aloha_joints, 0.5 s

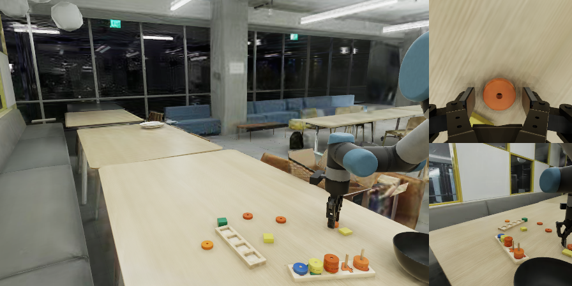R joints -225 -59 100 -130 -90 -54, 532 -337 21, 0 0 -100, 17 -99 0, 52. Camera 188 569 509, 70 -68 -23, -70 -71 -1
[-3.920, -1.034, 1.741, -2.275, -1.572, -0.946, 0.61]

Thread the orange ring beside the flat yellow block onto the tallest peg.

[-3.919, -1.034, 1.737, -2.271, -1.572, -0.946, 0.12]
